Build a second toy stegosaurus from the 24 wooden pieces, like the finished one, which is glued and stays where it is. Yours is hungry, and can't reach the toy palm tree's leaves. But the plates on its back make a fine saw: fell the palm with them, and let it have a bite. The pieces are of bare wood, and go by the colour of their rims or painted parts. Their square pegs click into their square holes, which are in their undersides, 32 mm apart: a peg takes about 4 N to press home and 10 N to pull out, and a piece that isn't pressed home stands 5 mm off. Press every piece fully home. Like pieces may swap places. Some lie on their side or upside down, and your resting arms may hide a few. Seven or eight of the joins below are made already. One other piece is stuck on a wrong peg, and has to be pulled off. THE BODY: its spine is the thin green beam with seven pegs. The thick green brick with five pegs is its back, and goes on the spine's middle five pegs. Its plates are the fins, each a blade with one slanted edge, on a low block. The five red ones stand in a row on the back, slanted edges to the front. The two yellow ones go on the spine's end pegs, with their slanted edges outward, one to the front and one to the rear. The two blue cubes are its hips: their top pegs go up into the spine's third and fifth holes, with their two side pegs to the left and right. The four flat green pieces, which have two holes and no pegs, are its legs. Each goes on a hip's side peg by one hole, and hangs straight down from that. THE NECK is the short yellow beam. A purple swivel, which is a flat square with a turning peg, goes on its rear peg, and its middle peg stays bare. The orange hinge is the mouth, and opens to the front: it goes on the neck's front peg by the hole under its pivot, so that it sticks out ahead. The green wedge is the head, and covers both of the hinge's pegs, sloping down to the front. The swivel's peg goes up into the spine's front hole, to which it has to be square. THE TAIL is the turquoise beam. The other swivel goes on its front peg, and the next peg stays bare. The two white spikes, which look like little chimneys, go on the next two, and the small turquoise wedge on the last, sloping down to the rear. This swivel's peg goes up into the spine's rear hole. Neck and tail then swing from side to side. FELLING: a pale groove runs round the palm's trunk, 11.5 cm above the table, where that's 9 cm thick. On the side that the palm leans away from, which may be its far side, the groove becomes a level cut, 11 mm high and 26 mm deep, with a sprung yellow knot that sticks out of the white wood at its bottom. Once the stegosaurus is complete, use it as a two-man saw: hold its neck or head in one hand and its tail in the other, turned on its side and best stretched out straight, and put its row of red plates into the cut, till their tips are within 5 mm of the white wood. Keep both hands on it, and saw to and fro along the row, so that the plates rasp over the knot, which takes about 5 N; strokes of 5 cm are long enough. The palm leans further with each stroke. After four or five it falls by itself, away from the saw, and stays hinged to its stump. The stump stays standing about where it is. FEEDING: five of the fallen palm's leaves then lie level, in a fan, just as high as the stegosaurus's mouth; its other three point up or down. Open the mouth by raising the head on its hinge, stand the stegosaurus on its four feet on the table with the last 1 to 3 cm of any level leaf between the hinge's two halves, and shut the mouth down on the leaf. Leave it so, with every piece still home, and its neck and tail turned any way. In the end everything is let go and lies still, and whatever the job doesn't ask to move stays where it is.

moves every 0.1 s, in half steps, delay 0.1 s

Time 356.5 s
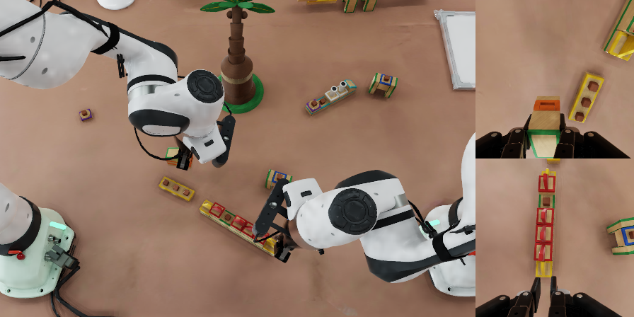C566 R524733306477597513546499589017e623593306 L462743358475597502482497402032e393598334

L436492459508534497490
L450492474508526497490
L460498481508522497490
L473504488508518497490
L481510490505516498490
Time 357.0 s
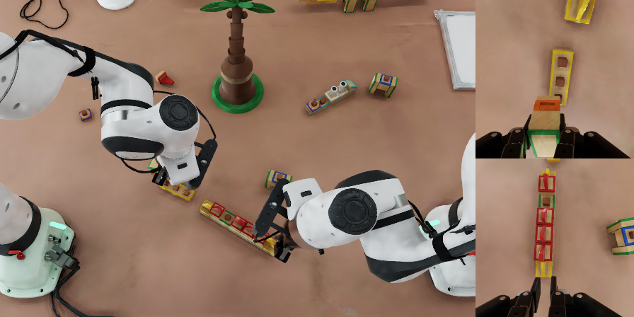C566 R524733306477597513546499589017e623593306 L452743350475597507464498407032e389594322

L485510490504514497490
L490510493504514497490
L493506496506514497490
L498508499506510497490
L501510503508510497490
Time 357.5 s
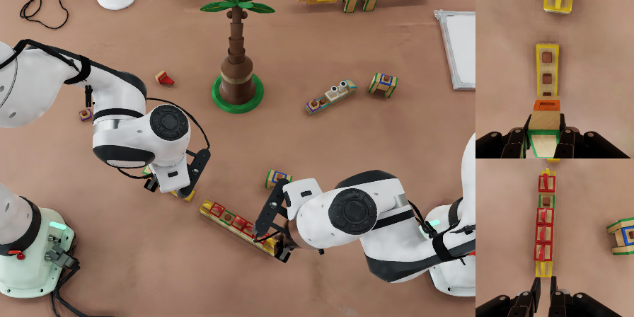C566 R524733306477597513546499589017e623593306 L448746347476597507459497409032e388594320

L503510506508508497490
L507508508508506497490
L509506505506502497490
L511506506505502498490
L512506504
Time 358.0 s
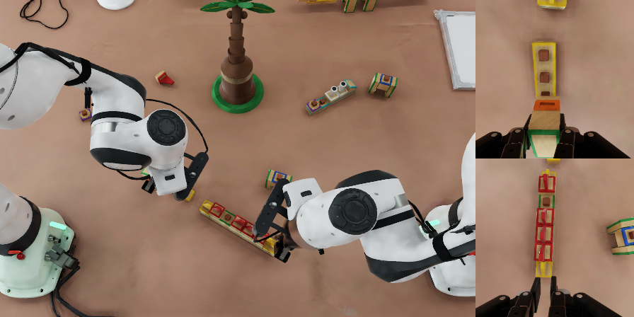C566 R524733306477596513546499589017e623592306 L447747347476597509457498410032e388594320

L509504505
L510506503
L511506501
L511506501
L511506501
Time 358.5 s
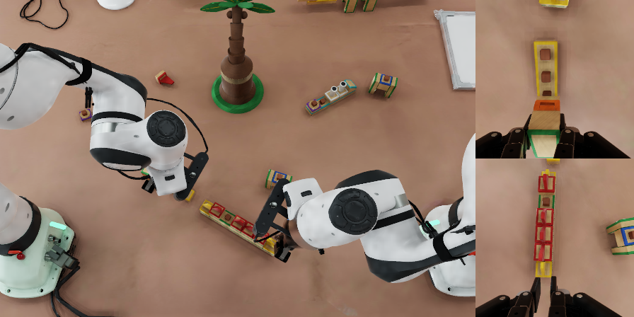C566 R524733306477596513546499589017e623592306 L448747348476596511456500410032e388594320

L510506498
L507506495
L506504497
L504502500
L505498503
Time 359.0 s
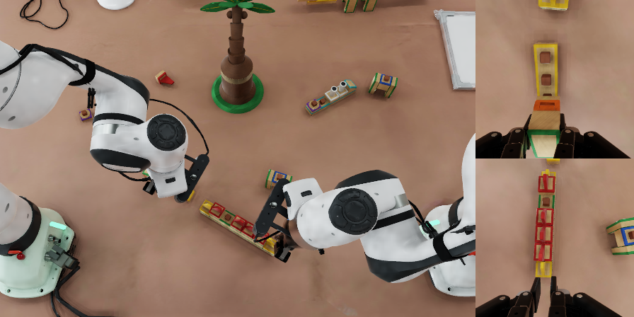C566 R524733306477596513546499589017e623592306 L448748347477597512456500410032e389594321

L504498505
L504498502
L500498500
hold
hold
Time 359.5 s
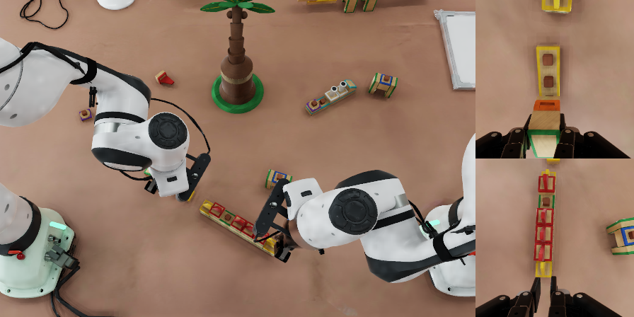C566 R524733306477596513546499589017e623592306 L449748348477597511456500410032e389594322

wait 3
L497500501
L497504501
L497506501
L499506502
L500506500
L500506500
L500504500
hold
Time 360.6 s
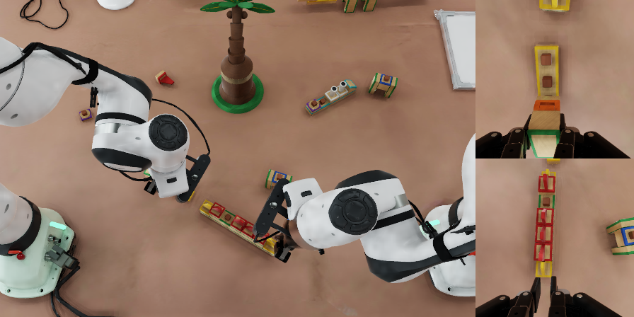C566 R524733306477596513546499589017e623592306 L449749348477597512456500410032e389594323

hold
hold
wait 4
L501502503
hold
L501504503
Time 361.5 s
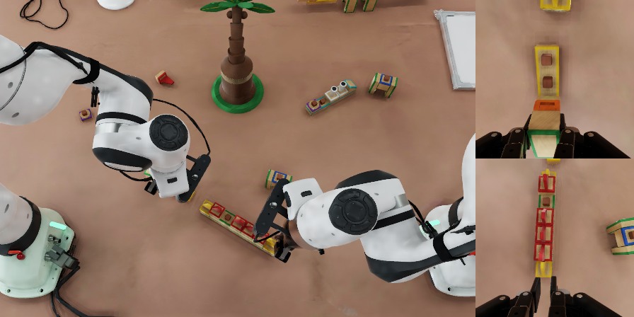C566 R524733306477596513546499589017e623592306 L449749348477597512456500410032e390594323

L502504501
L502504501
L502504501
L502504501
L500504500
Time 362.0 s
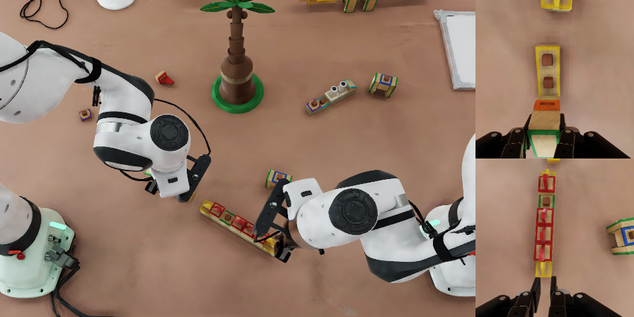C566 R524733306477596513546499589017e623592306 L449750348476596512456500410032e390595325

L500506500
L500508500
L501508498
L501510498
L503508499
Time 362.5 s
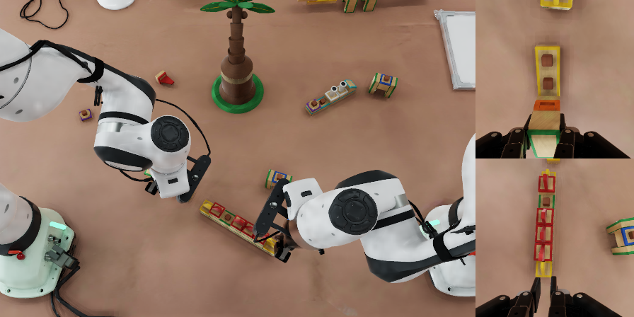C566 R524733306477596513546499589017e623592306 L449750348476596512456500410032e391595326

L503504499
L503502499
hold
hold
hold
hold
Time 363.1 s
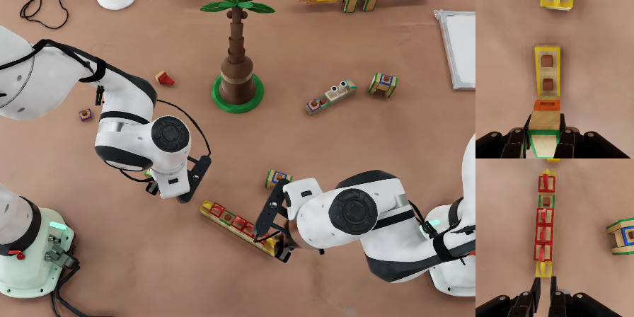C566 R524733306477596513546499589017e623592306 L449751348476596512456500410032e391595327

hold
L496510495498498499490
L493520492
L489526487496498500490
L484532483493498501490
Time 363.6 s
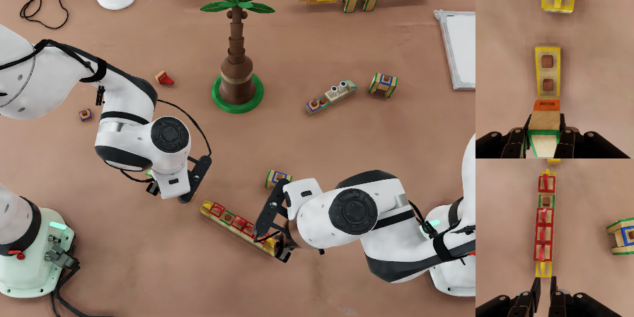C566 R524733306477596513546499589017e623592306 L449752348477597512456501410032e391596327

L483532480492498503490
L480530478492498503490
L500500500500500500490
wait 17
L500500500500500500514
L500500500500500500511
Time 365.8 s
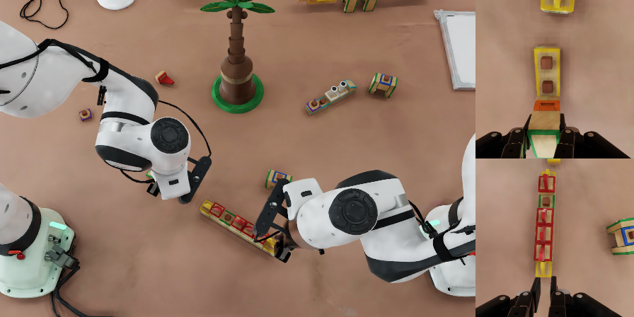C566 R524733306477596513546499589017e623592306 L449753348478597511456501410032e392596329

L500500500500500500511
L500500500500500500507
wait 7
L503488499
L504476497
L510452494
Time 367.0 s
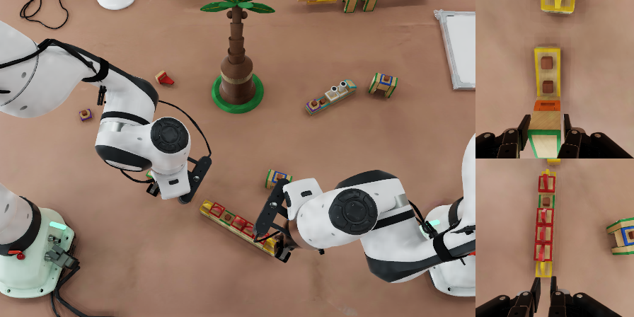C566 R524733306477596513546499589017e623592306 L450752348478597511456501410043e391596327

L514428491
L487414516503494499500
L458408541509486496500
L429424562510480494500
L406444570511478492500
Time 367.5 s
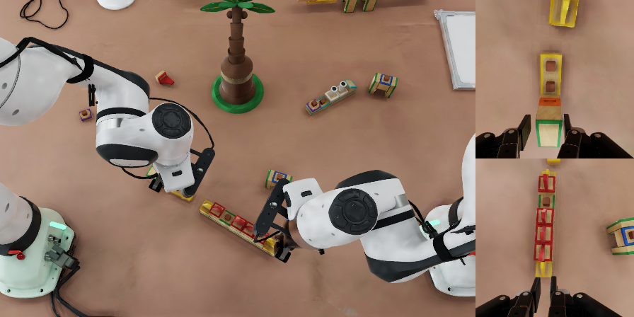C566 R524733306477596513546499589017e623592306 L452745348479598507461498408043e388594320

L396462572509476491500
L400474569507474490508
L406480566507474488508
L410482563505474487507
L413482562505474487500
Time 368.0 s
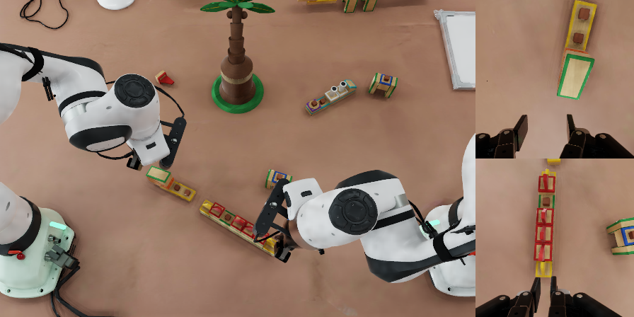C566 R524733306477596513546499589017e623592306 L436741361481598507477502403050e380592308

L413482562505474487500
L414482561505474487500
L415484559503474486500
L415486559503474486500
L416488560503474486500
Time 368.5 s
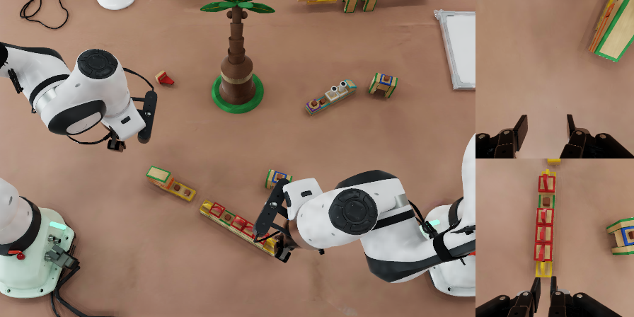C566 R524733306477596513546499589017e623592306 L421741373486599505494504400050e377592307

L417490558502474488500
L419490559502474488500
L420494557502476488500
L423500556502476488500
L424506555499476488500
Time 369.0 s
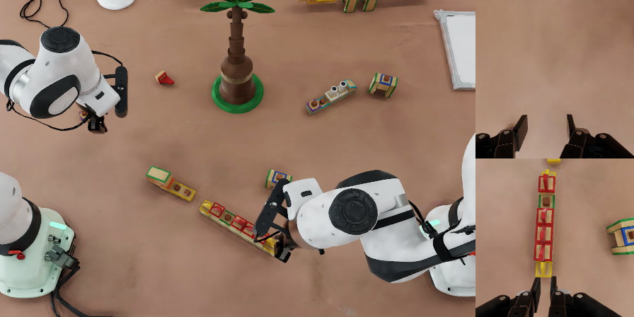C566 R524733306477596513546499589017e623592306 L406741385491600503511504401050e376591310

L426512554499474488500
L433520555497476489500
L442524553497480489500
L453524550496484491500
L463522544497486492500
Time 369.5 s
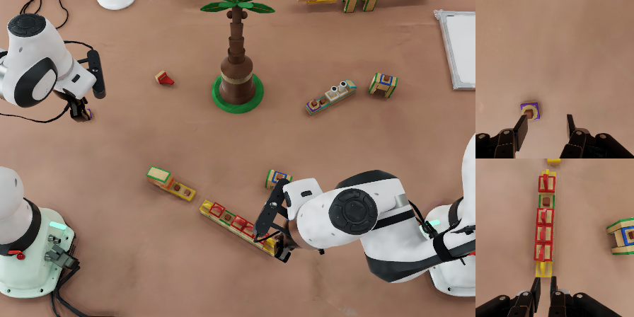C566 R524733306477596513546499589017e623592306 L391744395496600502529503404050e374592318

L471518537497490494500
L482512529498494495500
L487512525500496496500
L490512519500496496500
L489512517
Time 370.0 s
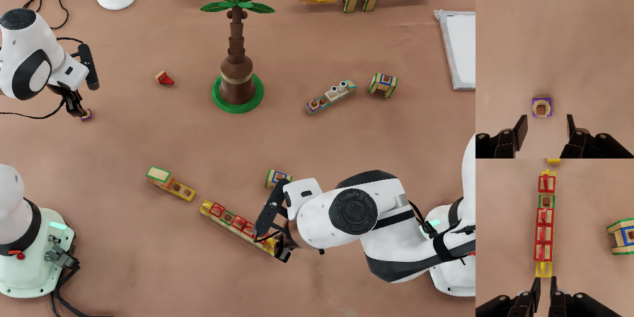C566 R524733306477596513546499589017e623592306 L387747399498600500535501407050e373592326

L489512517499496497500
L489512517
L489514517499496497500
L492510516
L493506514
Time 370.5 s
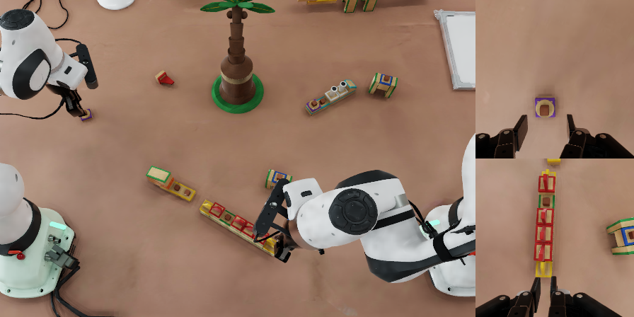C566 R524733306477596513546499589017e623592306 L386749400499600499538500407050e373593330

L496502512
L497498510
L497496510
L497496510
L498496508
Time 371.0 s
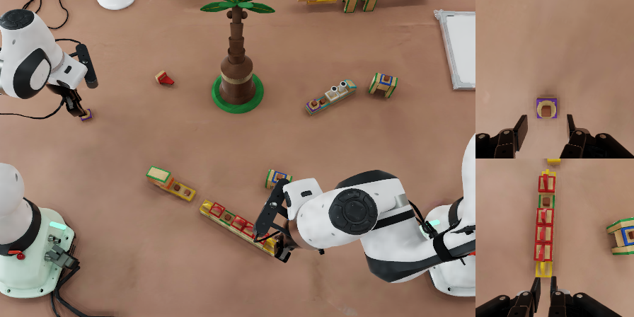C566 R524733306477596513546499589017e623592306 L386750401500600499539499408050e372594332

L498498504
hold
hold
hold
L504500497
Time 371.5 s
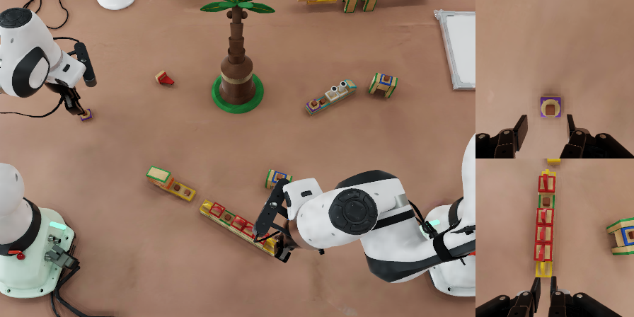C566 R524733306477596513546499589017e623592306 L385750402500600500538500408050e372594332

L504500497
hold
hold
hold
hold
hold
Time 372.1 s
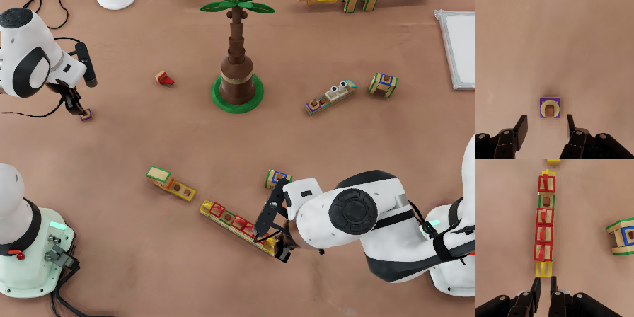C566 R524733306477596513546499589017e623592306 L385750402500600500538500407050e372594333

L501512498
L502524496503498499500
L502538496
L500546496
L498548495
L499542497
L500534500
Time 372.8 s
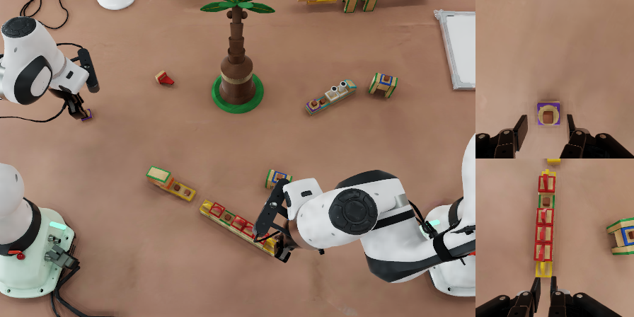C566 R524733306477596513546499589017e623592306 L385757401500600501537501407050e372596339

L501522503
L502518505
L503516506
L503518506
L505516507
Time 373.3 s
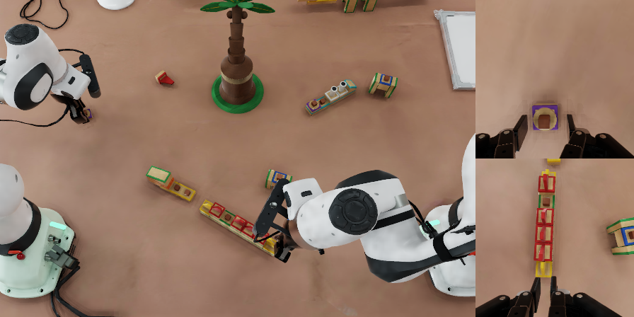C566 R524733306477596513546499589017e623592306 L385760401500600501538500407050e371598344

L505516507
L505512507
L503508506
L503504506
L503500506
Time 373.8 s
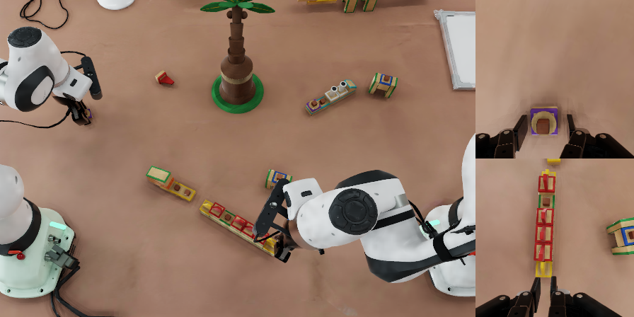C566 R524733306477596513546499589017e623592306 L385762401500600500538500407050e371599346

L503500506
L503500506
L503500506
L503500504
hold
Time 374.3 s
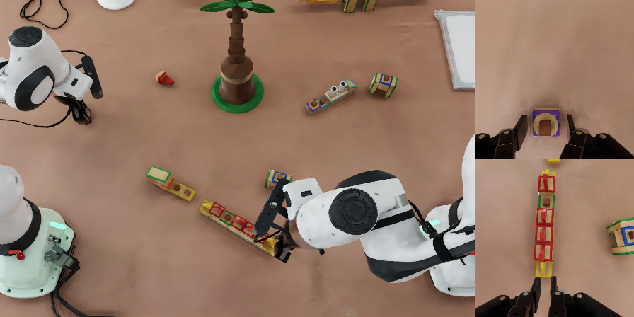C566 R524733306477596513546499589017e623592306 L385762402500600501539501408050e371599347

hold
L501502498498500499460
L501500498498500499460
L500500500498500499460
L500500500498500499465
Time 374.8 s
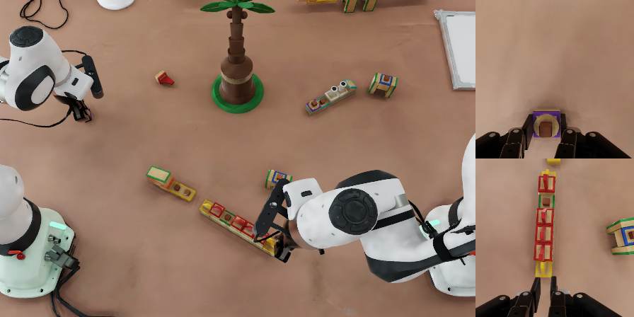C566 R524733306477596513546499589017e623592306 L385762402500600501539501408031e371599347

L499500497498500499469
L499500497498500499469
L497500496498500499469
hold
hold
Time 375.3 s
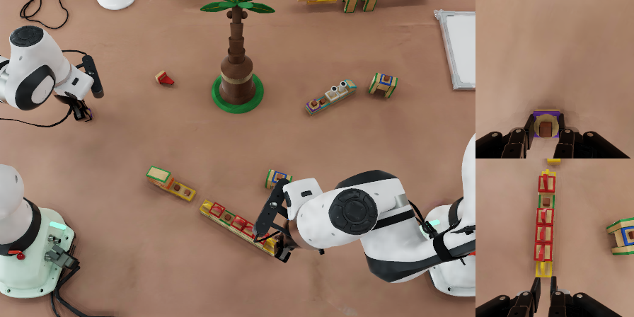C566 R524733306477596513546499589017e623592306 L386762402500600501539501408031e371599347

hold
hold
hold
hold
hold
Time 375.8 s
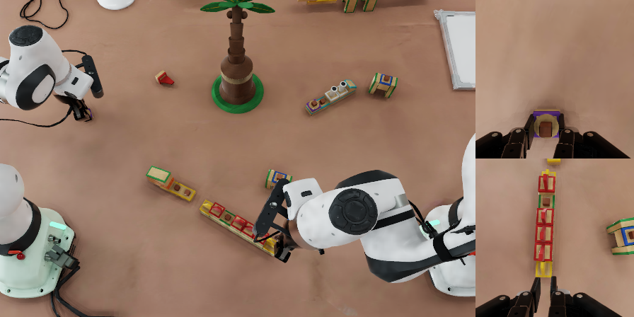C566 R524733306477596513546499589017e623592306 L386762402501600500539500408031e371599347

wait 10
L498486499
L498474499
L504438497
L511400501
L541368504506502501490
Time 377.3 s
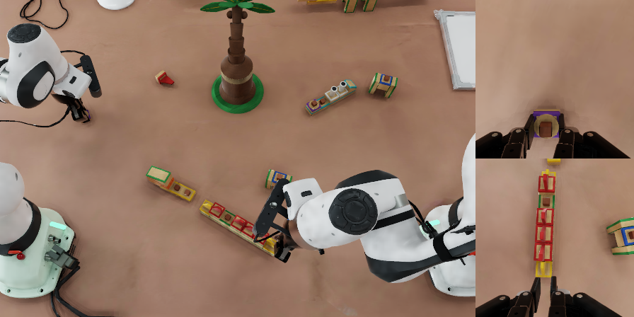C566 R524733306477596513546499589017e623592306 L385761400501600497540496408031e371598344

L566346503510504503490
L596352494512514504490
L618368483512524502490
L621400476511530501490
L614426472510530498490
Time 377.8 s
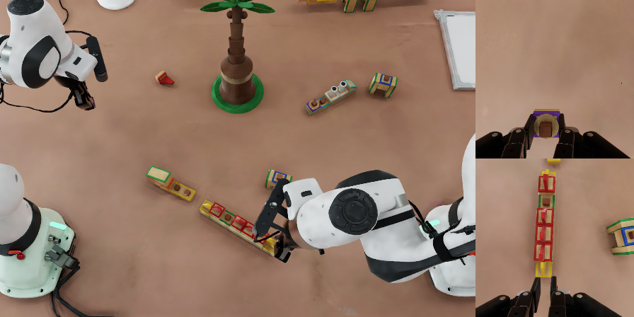C566 R524733306477596513546499589017e623592306 L398740399500600496534496406031e375592322

L604442474510530498490
L573458486507522499490
L574462485507522499490
L580462481508522497490
L594460475508526497490
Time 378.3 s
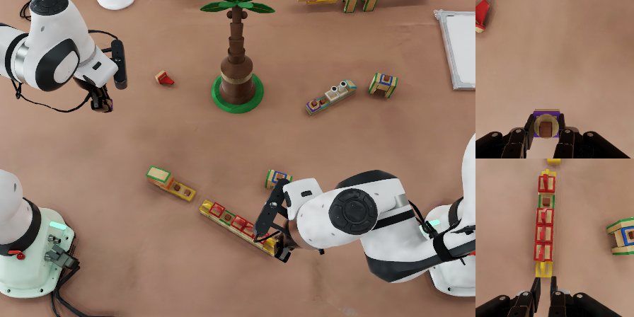C566 R524733306477596513546499589017e623592306 L412734393499600497518497402031e376591312

L578462480508520497490
L579464474508522497490
L582466469508522497490
L590466462508526497490
L575468469508520497490
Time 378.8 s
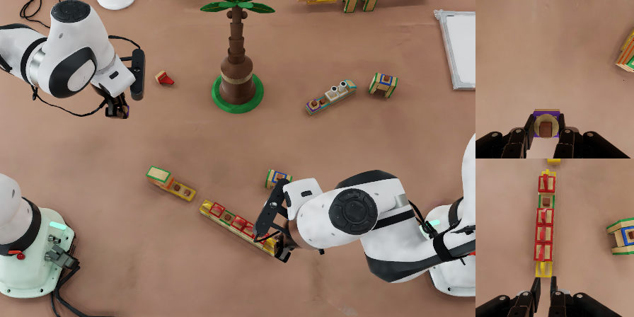C566 R524733306477596513546499589017e623592306 L425732386499600497504497400031e377592310

L575470465508520497490
L575472461506522497490
L585474450506524497490
L572474461507520495490
L573478457507520495490
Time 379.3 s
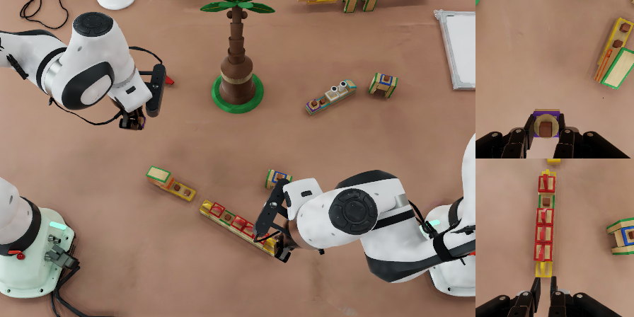C566 R524733306477596513546499589017e623592306 L437732377499600497489497401031e377592308

L573484452507522495490
L580486443507526495490
L569486455507520495490
L571492451507520495490
L573498448506522494490
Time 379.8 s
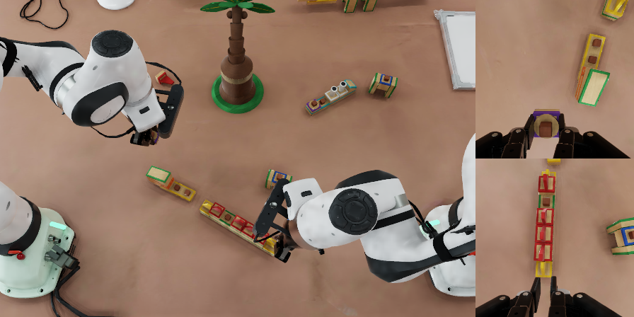C566 R524733306477596513546499589017e623592306 L445732367498600497477497403031e378592306

L580502438506524494490
L572502450506520492490
L572512445504518493490
L572520441504518493490
L576530429502520492490
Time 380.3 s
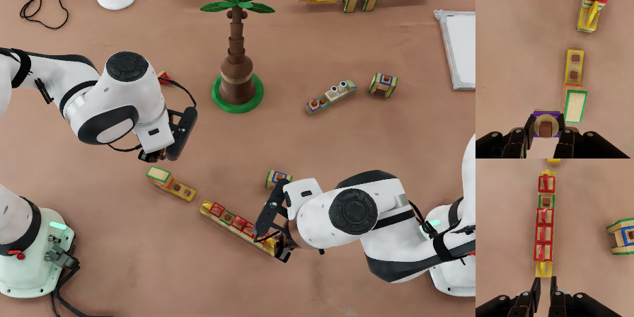C566 R524733306477596513546499589017e623592306 L452733357498600499464498407031e379592306

L567524442502516492490
L562534442504508493490
L558542447504504493490
L556548446506502494490
L551546450503500495490
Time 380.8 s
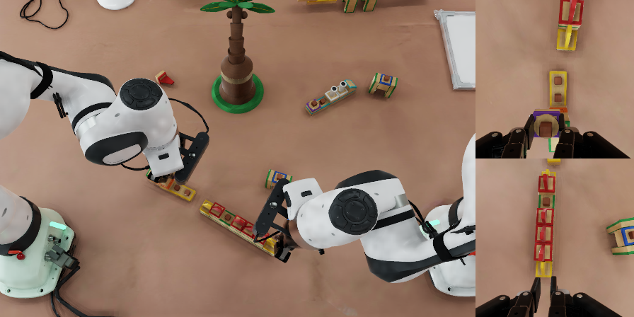C566 R524733306477596513546499589017e623592306 L459739347499600499457498410031e383592310

L545546463503500495490
L539544478501500494490
L539540487502500492490
L539534491500498491490
L539528491500498491490
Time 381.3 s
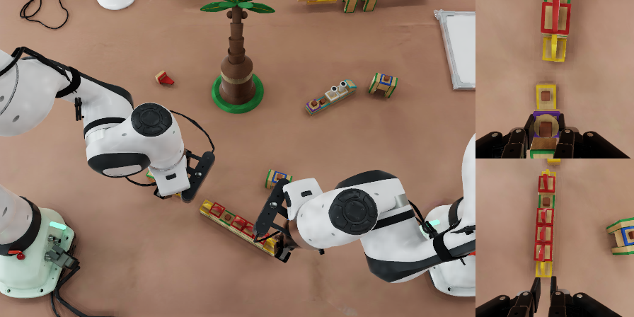C566 R524733306477596513546499589017e623592306 L460748341497600500456499410031e388594320

L540522494500498491490
L539518495500500491490
L539516495500500491490
L537516495502500492490
L538514493502500492490
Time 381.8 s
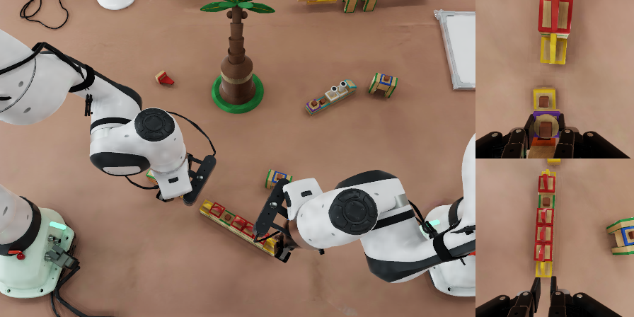C566 R524733306477596513546499589017e623592306 L460753341497600500456498410031e392596327

L537510490502500492490
L538504488500500491490
L537500490500500491490
L537498490503500490490
L538498493503500490490
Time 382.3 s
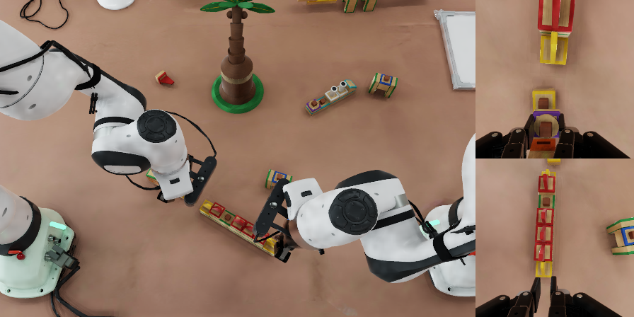C566 R524733306477596513546499589017e623592306 L461754341497600499457498410031e393597330

L531498492502500492490
L520500492
L511502497
hold
hold
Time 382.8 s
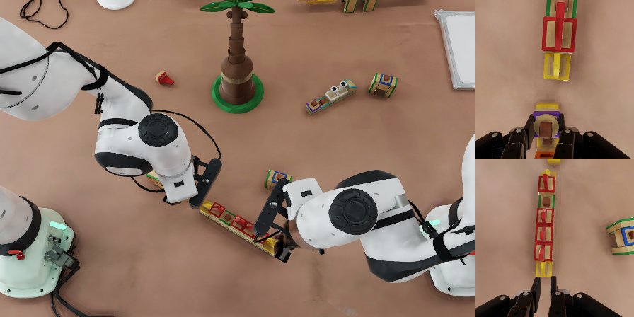C566 R524733306477596513546499589017e623592306 L465754340501600500456501410031e394597331

hold
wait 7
L497500501
L496502503
L496504503
L496506503
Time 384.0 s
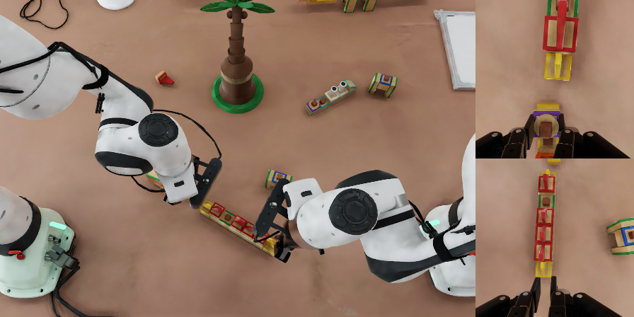C566 R524733306477596513546499589017e623592306 L465754340501600500456501410031e394597331

L497506501
L498506499
L499506497
L499506497
L499506497
